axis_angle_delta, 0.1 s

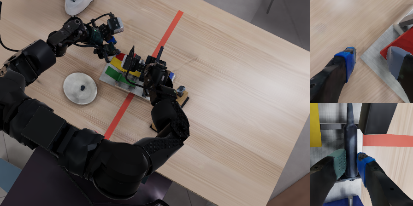R 361 -19 40, 33 32 -89, 92 8 37, 13. L 373 115 37, 32 -43 -84, -64 -75 14, 33. Camera -54 -264 1370, 23 13 -96, 48 -88 0

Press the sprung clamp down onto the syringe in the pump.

right position: -0.1 -0.1 -0.1; rotation: -0.84 0.17 -0.52 0.3; gripper: 0.0
left position: 0.0 0.0 0.0; gripper: 3.4
